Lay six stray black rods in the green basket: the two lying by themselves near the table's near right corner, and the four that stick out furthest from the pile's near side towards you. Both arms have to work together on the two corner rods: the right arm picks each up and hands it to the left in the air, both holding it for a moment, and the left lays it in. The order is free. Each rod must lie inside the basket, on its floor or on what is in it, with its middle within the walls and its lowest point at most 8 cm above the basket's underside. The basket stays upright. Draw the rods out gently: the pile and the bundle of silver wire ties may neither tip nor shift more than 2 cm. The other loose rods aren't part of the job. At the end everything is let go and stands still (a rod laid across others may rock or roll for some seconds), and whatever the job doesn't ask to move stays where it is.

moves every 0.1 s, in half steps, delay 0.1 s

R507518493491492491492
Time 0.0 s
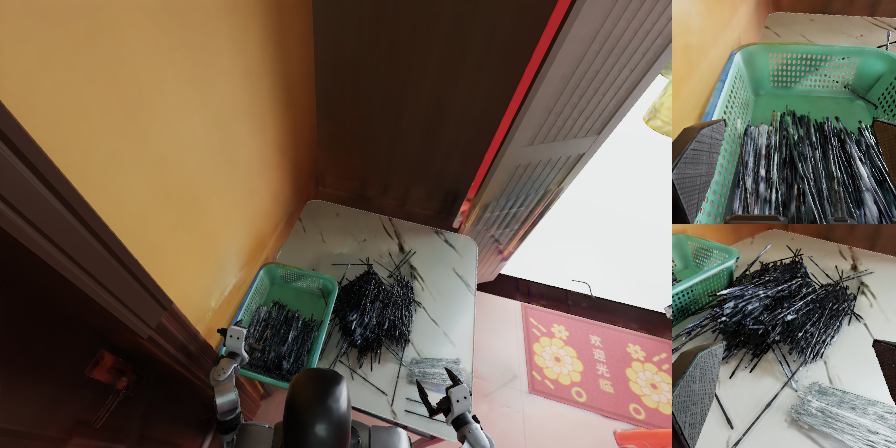C551 R566725302466528590594502534083e552730232 L443731338524531592597497475082e441740263

R514534484483482482492
R521548479478478475488
R521550477476476473492
R521550475476476473488e532456481
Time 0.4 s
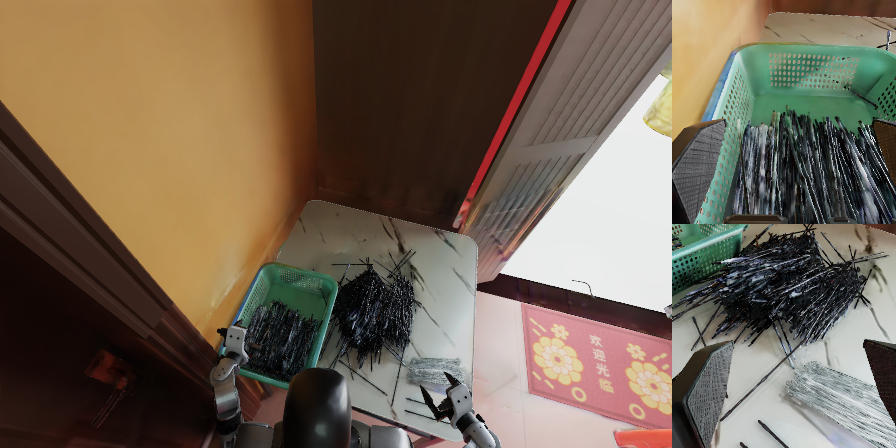C551 R568731299461539583590496544070e555727231 L443731338524531592597497475082e441740263

R521548475476474471492e534452483
R519546477478474475488
R520544481480476474491
R523548477478476473488
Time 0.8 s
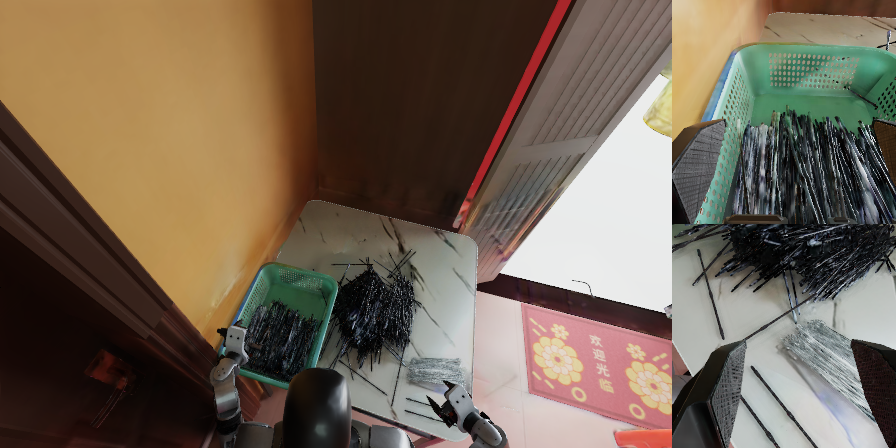C551 R571740295457557570581490558056e560720230 L443731338524531592597497475082e441740263

R523548475476476471492e528458500
R525548474476476473488e531452502
R523548475478476473491
R522544481481476476488
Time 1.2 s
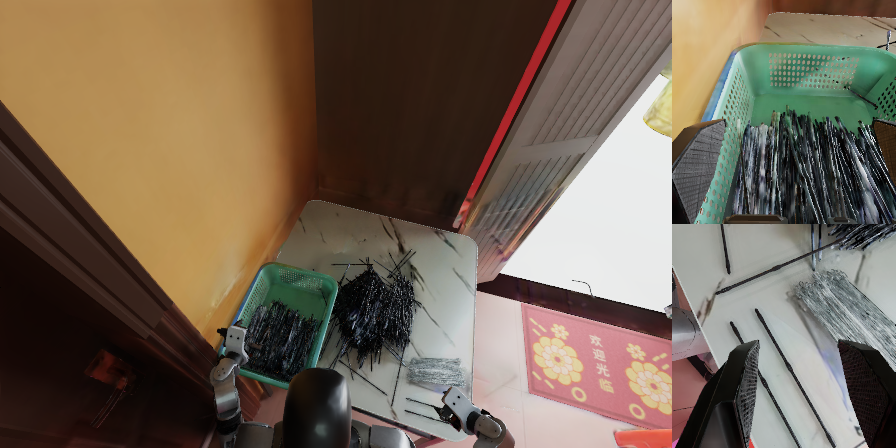C551 R574749290458574552568488572041e565714230 L443731338524531592597497475082e441740263

R525546476478476473492
R525546476476476473488e525468517
R527546474476476471491e523466517
R525546476476476473488
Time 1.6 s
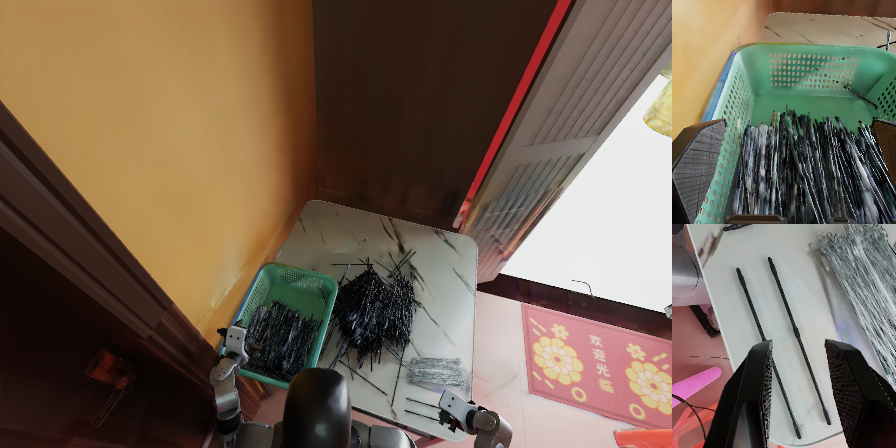C551 R578757286464586535554489583026e568711233 L443731338524531592597497475082e441740263

R523548479478476473492
R522544481480478474494
R518540485481480476500
R517532490485484480500
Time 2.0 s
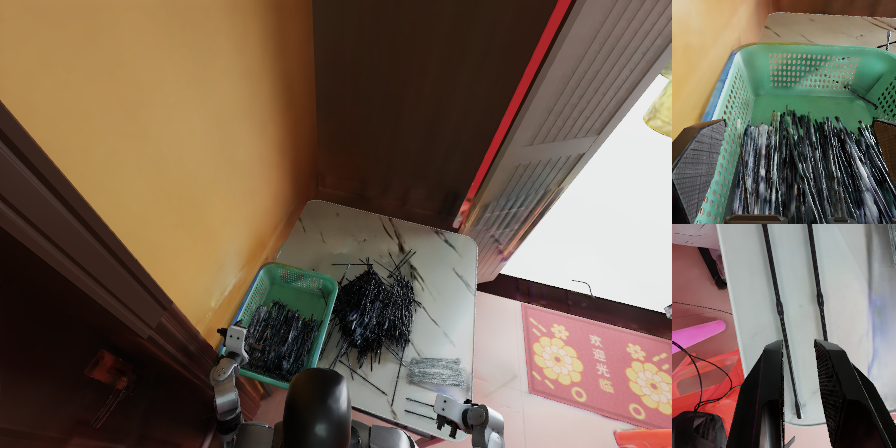C551 R581766282473595518540494591015e571709236 L443731338524531592597497475082e441740263

R513518492490492487500
R511514494492494489500
R512512498492494489500
R512514498492492489500
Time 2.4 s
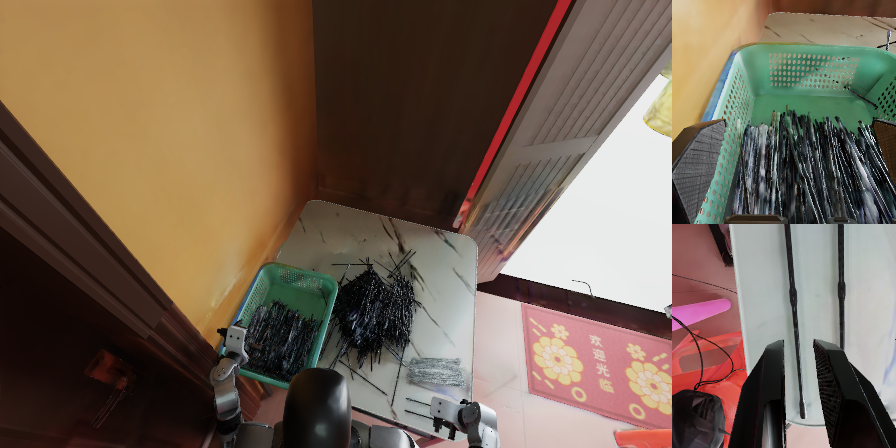C551 R581770281479597510534497594015e572710238 L443731338524531592597497475082e441740263

R510512499495494491500
R512510498495494491500
R512510500495494491500
R512510500495496491500
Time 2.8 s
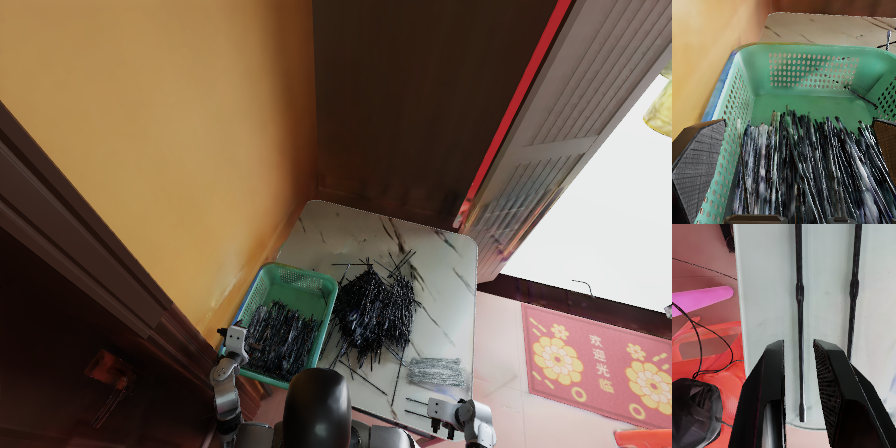C551 R582773280482598506529500596015e572710240 L443731338524531592597497475082e441740263

R510506499495498493500
R510502501497498494500
R508498503
R508496503
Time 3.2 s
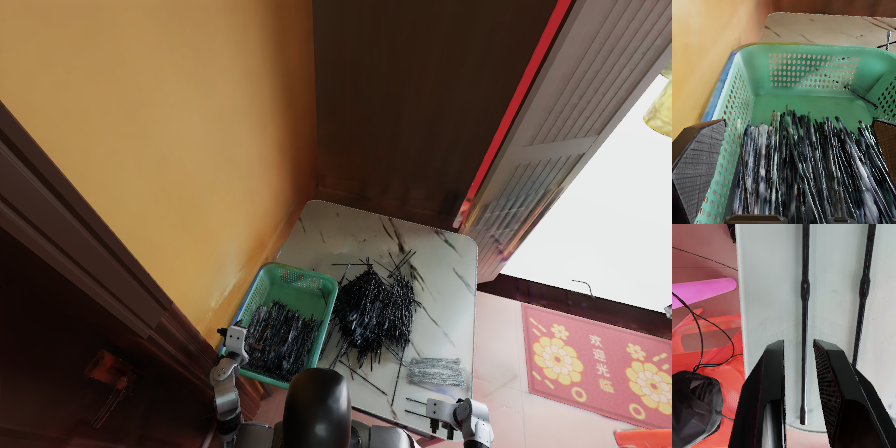C551 R582774280485599503527502596015e572711241 L443731338524531592597497475082e441740263

R508494503
R509494505
R507496505
R505498503
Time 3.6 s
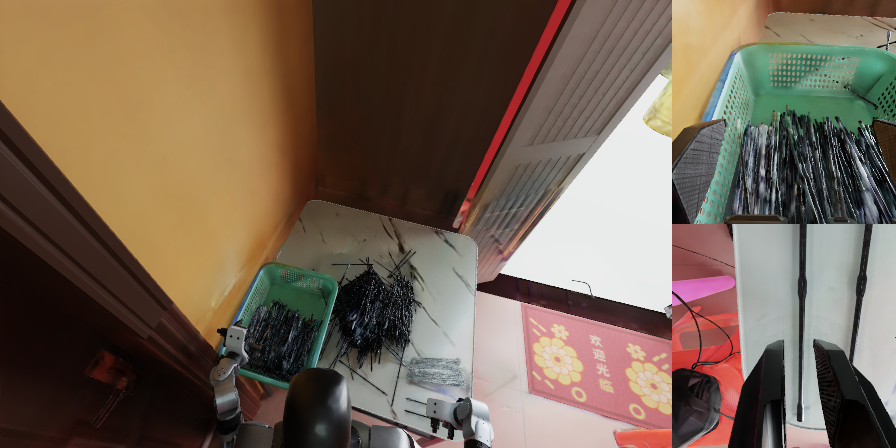C551 R583774280486599503527501596015e573710241 L443731338524531592597497475082e441740263

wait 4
R500504500
R500510500
R500514500502498498500
R497516496
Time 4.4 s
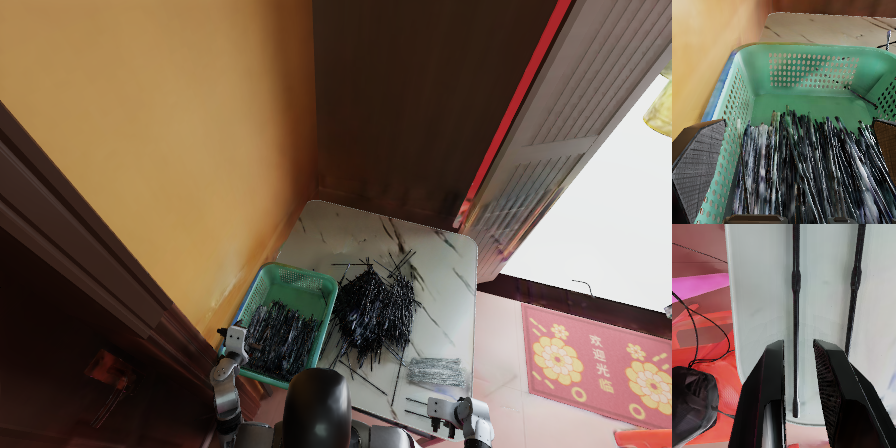C551 R584774281487599504527500596015e573711241 L443731338524531592597497475082e441740263

R495516495
R495518497
R495514497
R495516495
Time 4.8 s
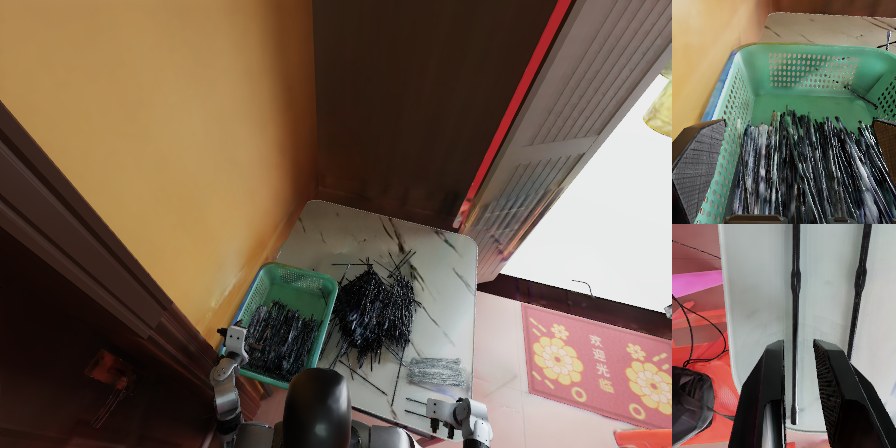C551 R584777281488599504526499597015e572712242 L443731338524531592597497475082e441740263

R495516495
R494518497
R495514497
R493516495
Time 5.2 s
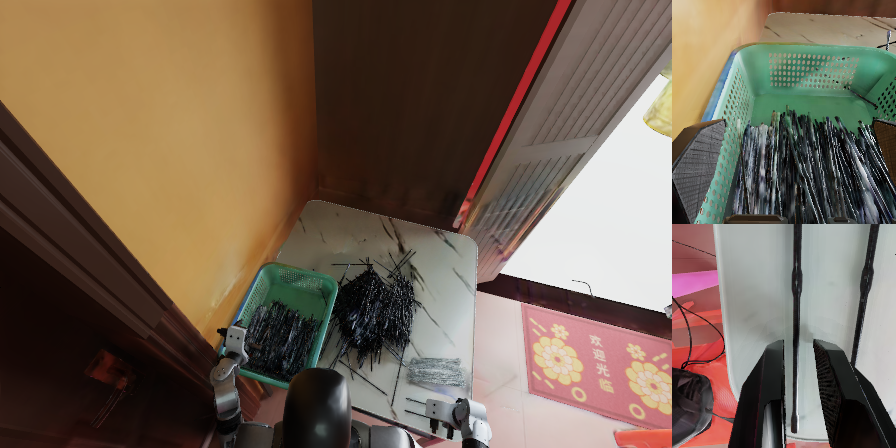C551 R584778281488599504526499597015e572713242 L443731338524531592597497475082e441740263

R500500500500500500500
R500500500
R498500498
hold
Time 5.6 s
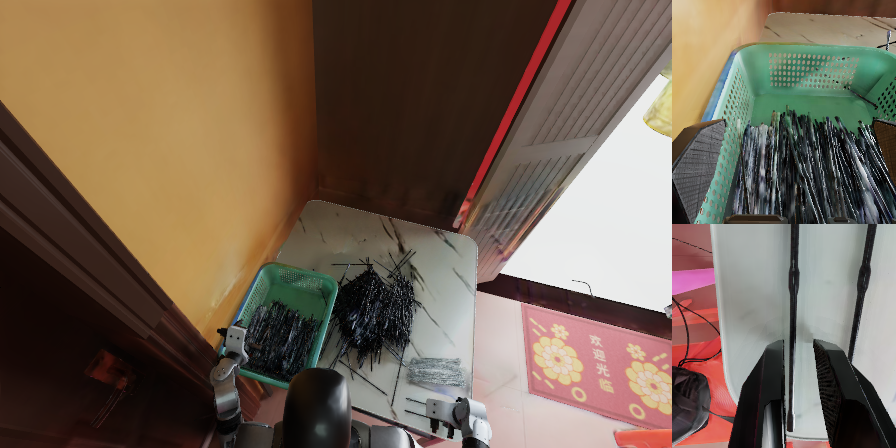C551 R584778281489599504524499597015e572713243 L443731338524531592597497475082e441740263

R497500496498500500494
R498502498498500500494
R498502498500500502489
R498502498500500502493
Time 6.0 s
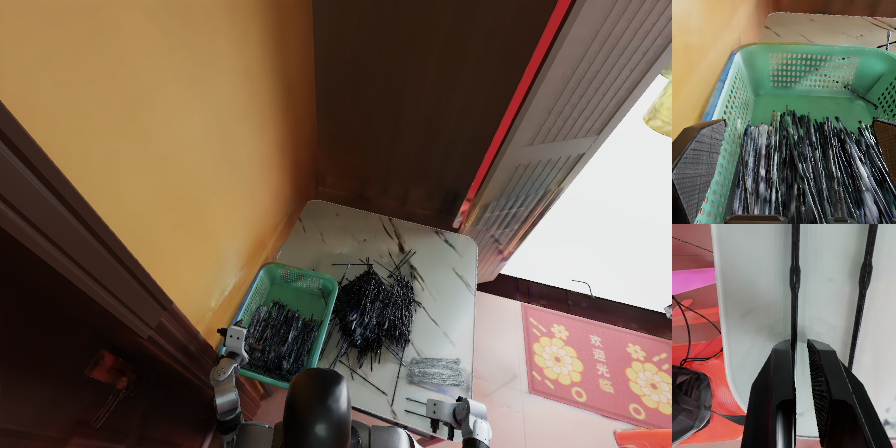C551 R585778281489599503525499597006e572713243 L443731338524531592597497475082e441740263

hold
hold
hold
R494474501
R490446503
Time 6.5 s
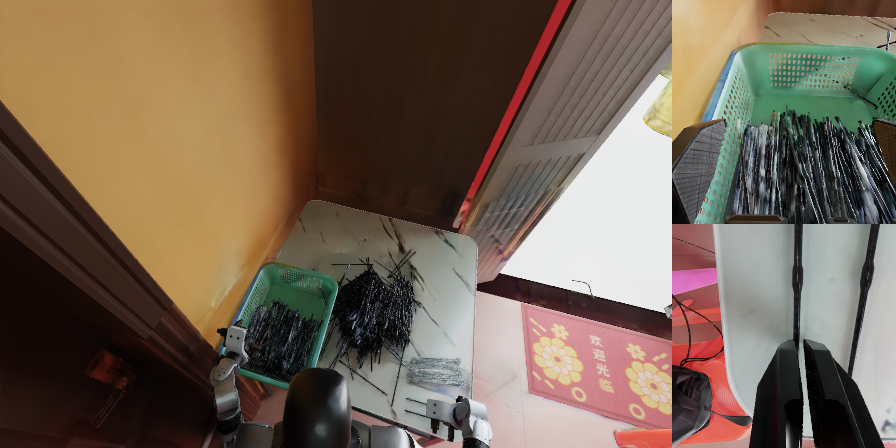C551 R584778281488599504525500597003e572712242 L443731338524531592597497475082e441740263

R478424517
R468416533
R455414539
R447412542
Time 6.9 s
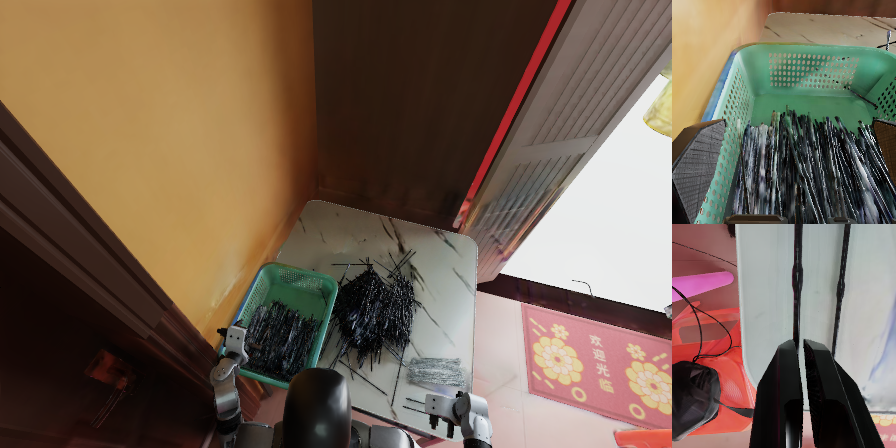C551 R580766282488599503525500597003e573707240 L443731338524531592597497475082e441740263

R464440531e510466511
R484472514e507474509
R497492505
R499496506
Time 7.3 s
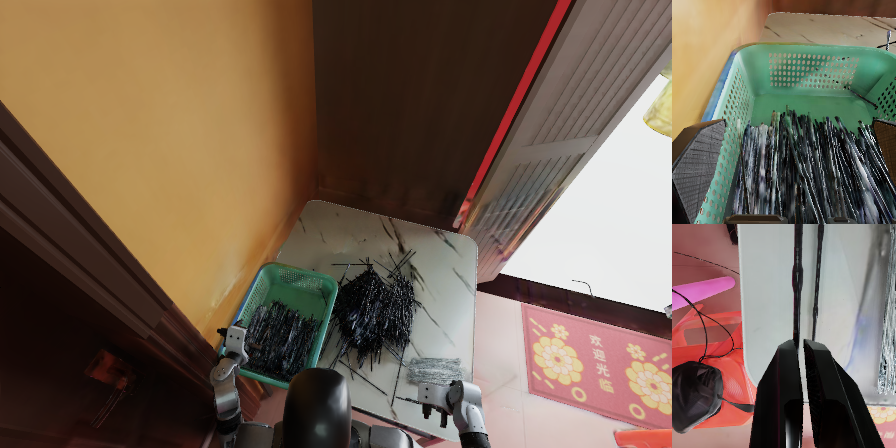C551 R575758286488599502525501597003e575702241 L443731338524531592597497475082e441740263

R501496504
R503496504
R502496502
hold
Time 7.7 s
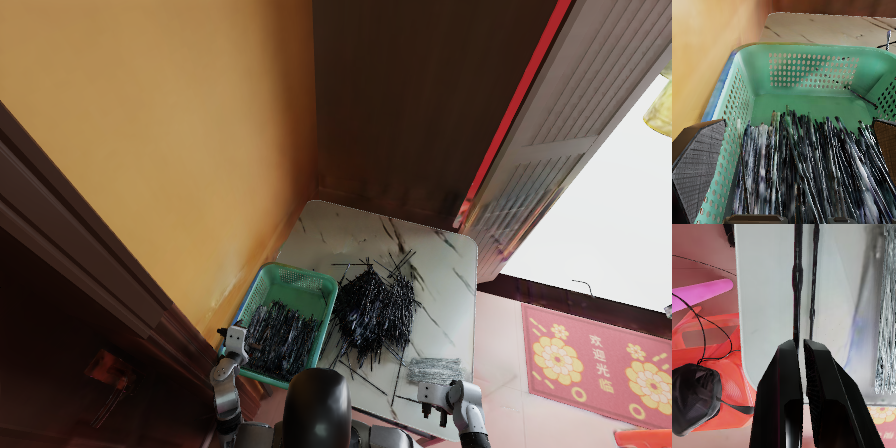C551 R575757287488599503526500597003e575702241 L443731338524531592597497475082e441740263

hold
hold
hold
R478492519504494499498 L521500493494510501493
R455484539508488501498 L540500486486522502493
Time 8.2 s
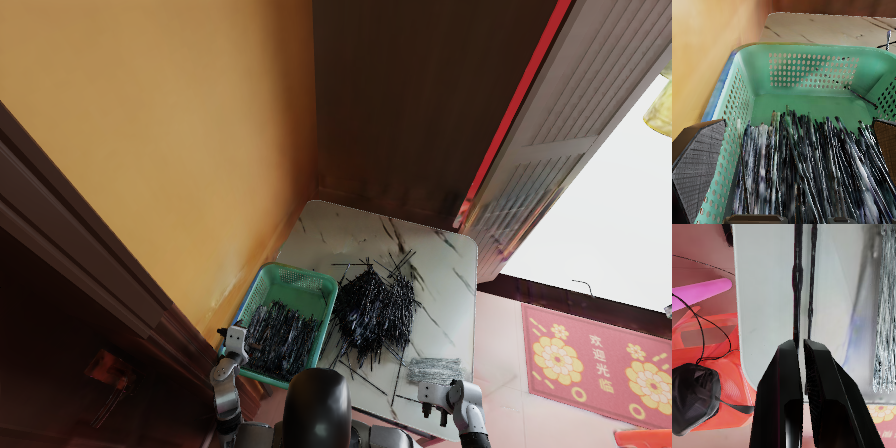C551 R575757287488599504525499597003e575702241 L443731338524532592597497475081e441740263

R453486537506488501498 L546500483486524500500
R448486536506488503498e511480533 L550502481484526500493
R445484540508488503498e510476539 L556504480482528501493
R448486536507490505498 L548502483484526502500
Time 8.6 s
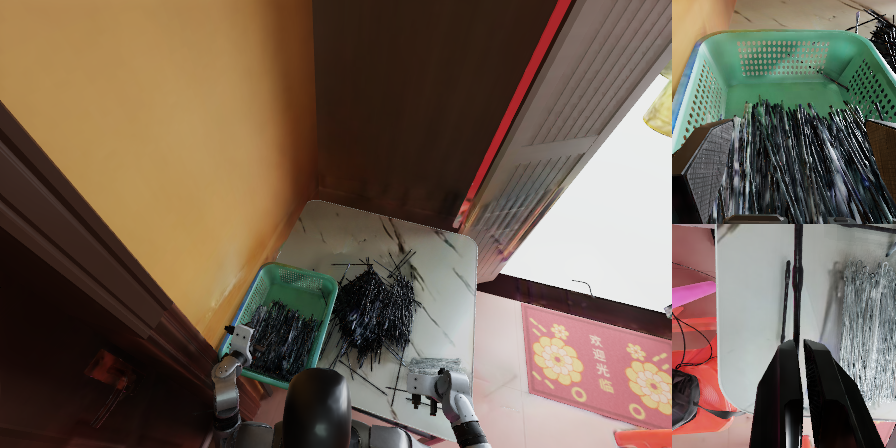C551 R567753295488599509516493598003e576700246 L451730335536539585592496462072e437738266

R446488536507490505498 L548504481482526501492
R445486538507488505498 L552504479482528501493
R452488533506490503498 L546502481484524500500
R452492529505490503498 L548504479482524499492
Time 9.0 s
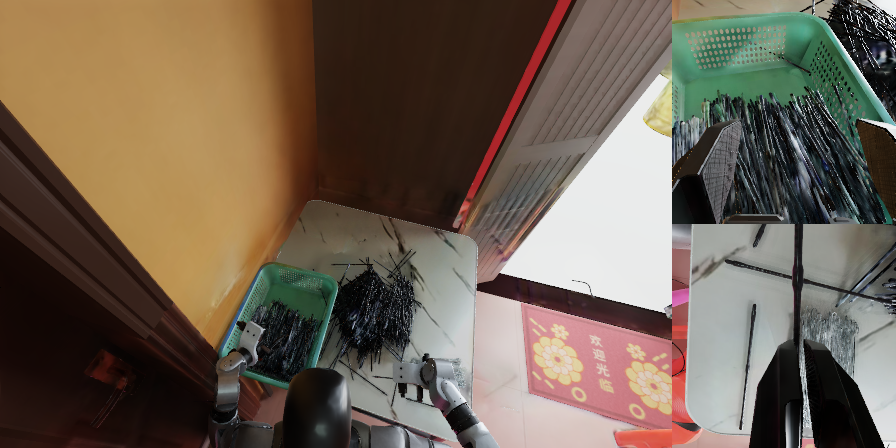C551 R557749304486598515507486599003e578697254 L459730332549547573585494448064e433734271

R446490536505488503498 L554500478480526499493
R454492529504490501498 L550496479483526496500
R455498523500492502498 L553500476481528497492
R451498527500490502498 L552502479482528499492
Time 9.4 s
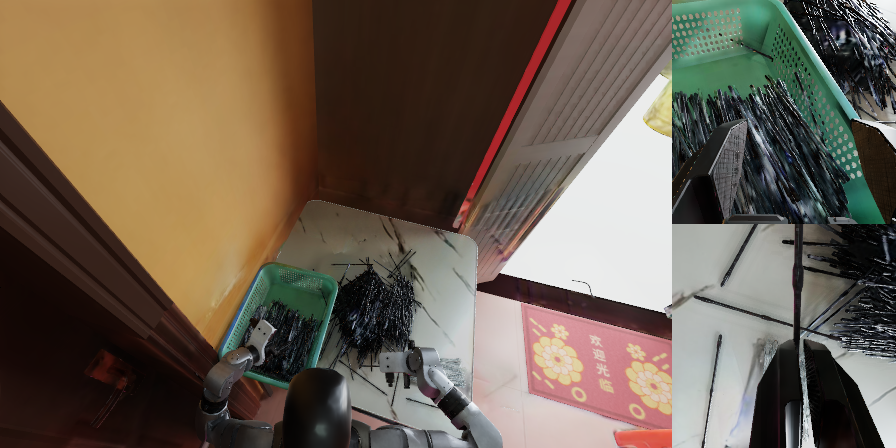C551 R548746311483596520499479598003e577696263 L467731329558555560576489436055e428727275

R458496528502490502498 L546500481484524498500
R461498528502490498498 L544502480482524499493
R457492538506488497498 L548500479480526501493e495466535
R459488540508490499498 L542500482482524501500
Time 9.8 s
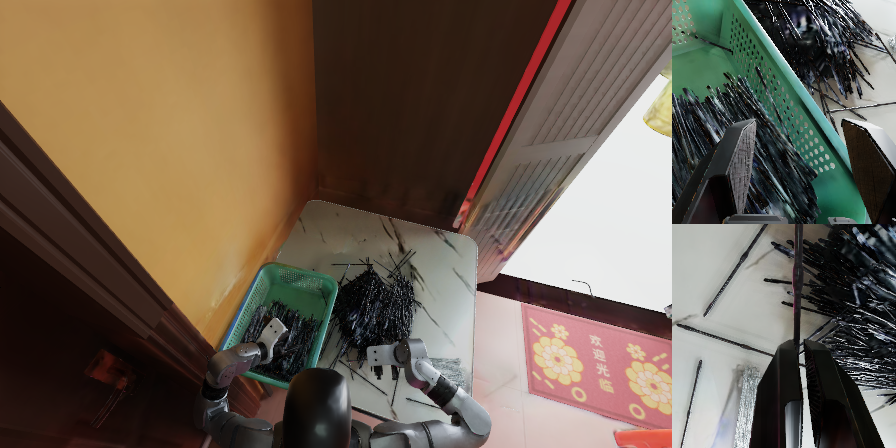C551 R538743317479595522491476597003e575700272 L476731326566560545566483426046e427723280

R461492536506492497498 L546502481480524499493
R453488541508488499498 L548504481480526499493
R457486538510490499498 L540502484484522500500e502470526
R457492526510490499498 L537514487482522501500e503474524
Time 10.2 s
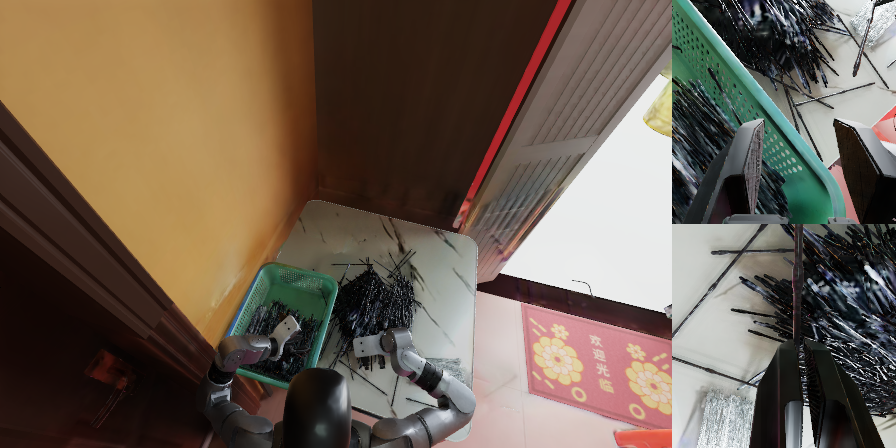C551 R529741324476594524483471594003e571703282 L484731322571565527553476419038e428718287

R450490521510490499498e477492538 L539516490482524499500
R448490517510488501498e475490538 L538514497486522498500
R454496506508490499498 L525516503490516499500
R461500497506492501498 L519512505492512501500e502476514
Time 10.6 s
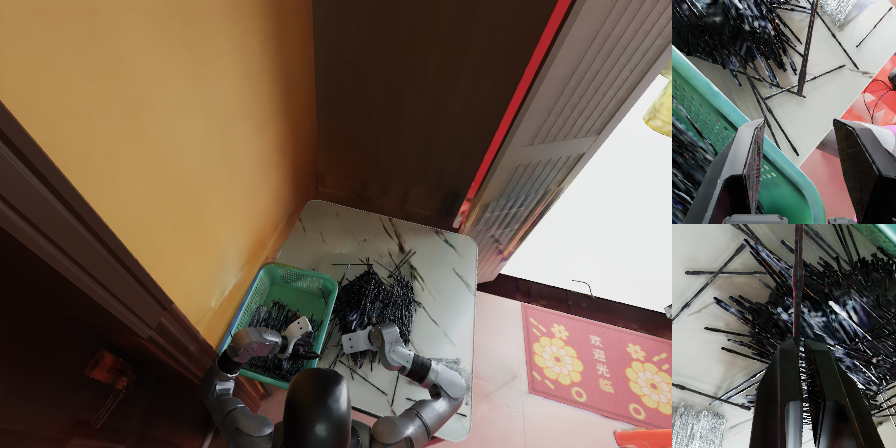C551 R521739327475593528478466591003e567703289 L491735319573567509541467415037e430715291

R468494500508494501498 L515508508494508501500e498472512
R474492504508496501498 L515504506496508499500
R476492503508494499498 L514502502495506495500
R478492505508496499498 L509498509500504498500
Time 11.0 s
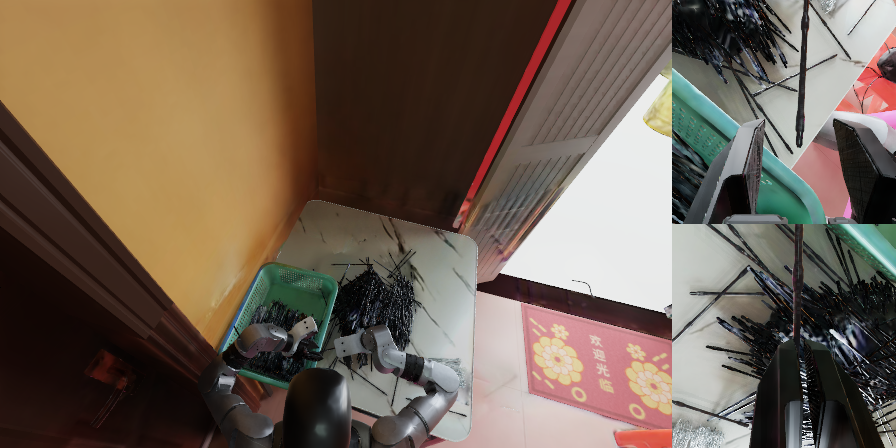C551 R516740326473592528475465590003e565704291 L493738319573569500535463414037e430712293

R480492505508496499498 L510494511500504498500
R482492504506496501498 L510494511e501482510
R482492504506496501498 L508494511500502498500e499482506
R483492506508496501498 L509494507499502496500
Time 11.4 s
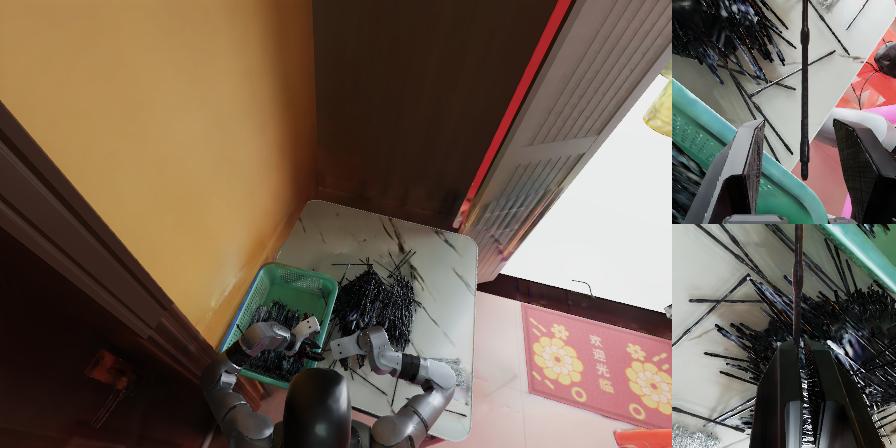C551 R514740325473592528473464589003e563704293 L494740319572570497533462414037e431711295

R487492506508498499498 L509492507
R491492507506498499498 L505488509
R493490507 L502488512
R495490509 L504486512
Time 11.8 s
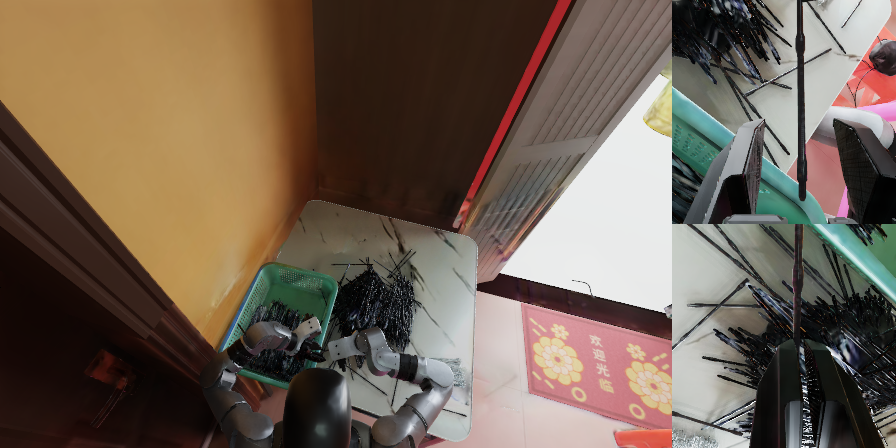C551 R512740325473592529472463589003e563704293 L495740318572569494531460414037e431710295

R495492509 L502486512
R495490509 L502486512
R495492507 L501488510
R497496505 L501490506
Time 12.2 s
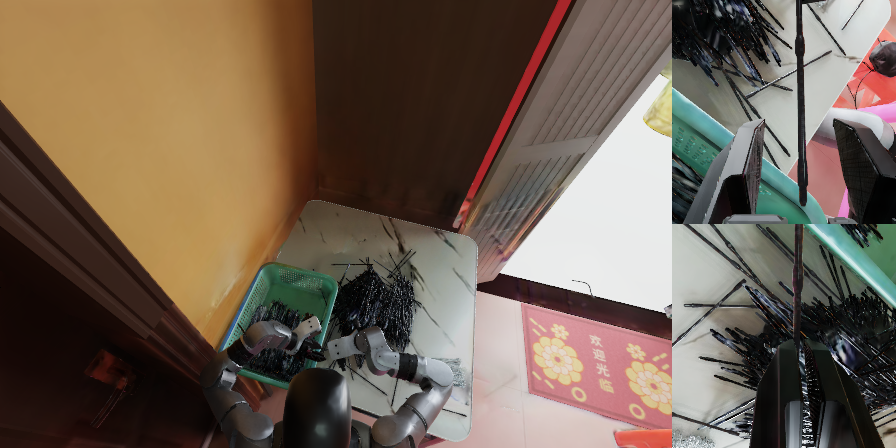C551 R512739326472591530472462588003e562704294 L495740319573569495532460414037e431710295

L501494504
L500496502
hold
hold
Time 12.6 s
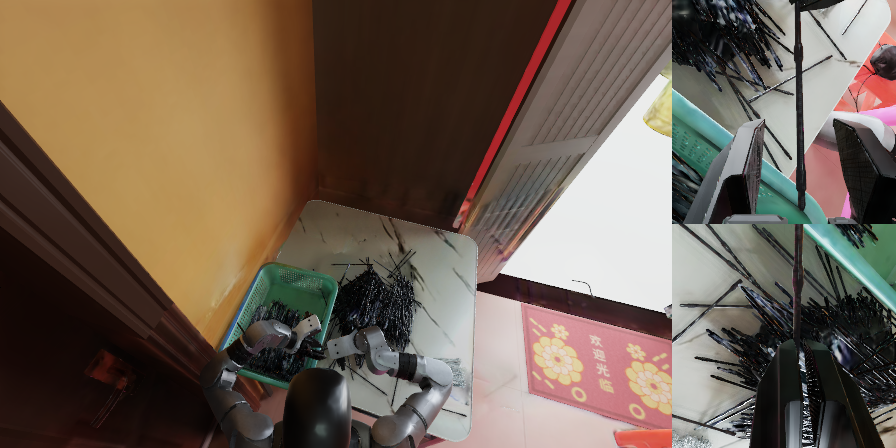C551 R512739326472591531471462588003e562704294 L495739320573568496532461413037e431710295

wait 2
L500500500500500500476
L500500500500502500476
L500500500500502500487
hold
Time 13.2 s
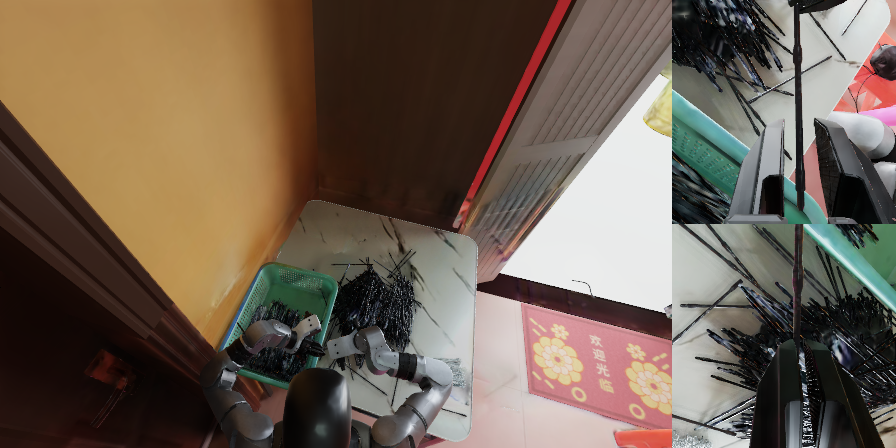C551 R512739326472591531471462588003e562704294 L495738320573568496531461413014e431710295

hold
hold
hold
L500502500500500500487
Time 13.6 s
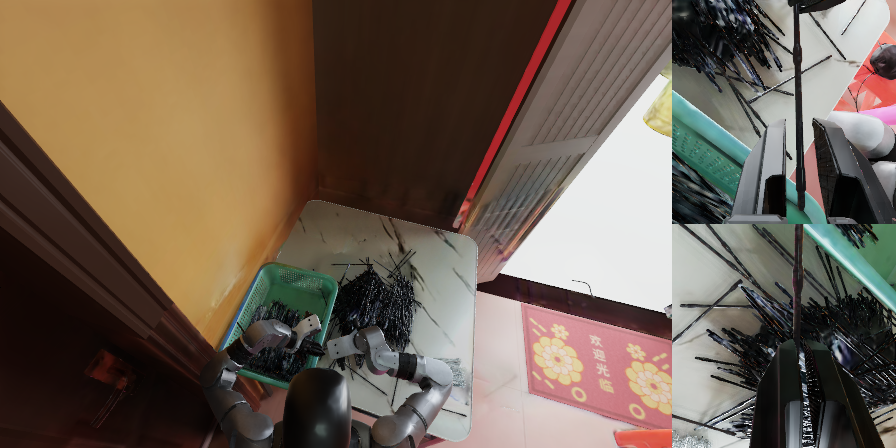C551 R512739326472591531471462588003e562704294 L495738320573568496531461413013e431710295

L500500500500500500487
L502500498498500500495
hold
hold
